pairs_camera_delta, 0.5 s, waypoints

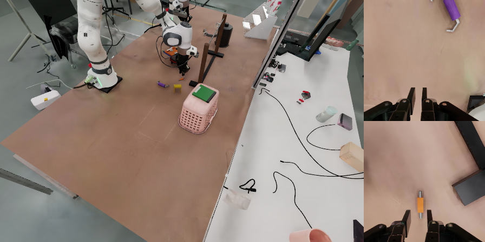R 2 -363 1252, -6 57 82, 62 66 -42, 30. L 29 -861 1474, 6 37 93, -90 -39 21, 14. Camera 871, 6 -58 -81

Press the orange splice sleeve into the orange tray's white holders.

R: position x=-3 y=+27 z=+40 rotation rx=+0.1 ry=+0.1 rz=+0.0 | L: position x=+0 y=+0 z=+0 grip=-1
